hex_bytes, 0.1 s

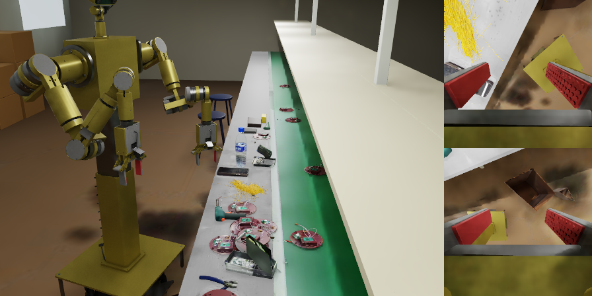R -315 583 1271, 0 100 -1, -39 -1 -92, 83. L -73 736 1796, 0 100 0, -92 0 -39, 83. Base. Camera 855, 0 34 94, 100 0 0

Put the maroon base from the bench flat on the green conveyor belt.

8008008008008008000008008008008008008000008418097E5
